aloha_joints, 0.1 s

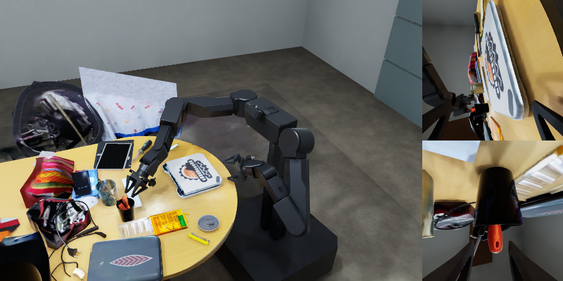R joints -92 16 109 -65 70 28 -18, 815 -60 116, 77 25 -59, -29 96 3, 41. L joints 19 -30 -62 148 -39 -46 -43, 335 -17 75, 61 -74 -28, -18 21 -96, 98. Torso joints 140. Base. Camera 1183 1218 1272, -43 -70 -56, -85 52 0
[0.335, -0.524, -1.077, 2.577, -0.677, -0.806, -0.745, 0.98, -1.614, 0.286, 1.894, -1.129, 1.214, 0.489, -0.317, 0.41, 0.140, 0.000, 0.000, 0.000]

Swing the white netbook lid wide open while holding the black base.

[0.335, -0.524, -1.077, 2.577, -0.677, -0.806, -0.745, 1.00, -1.613, 0.286, 1.894, -1.132, 1.214, 0.518, -0.317, 0.42, 0.140, 0.000, 0.000, 0.000]
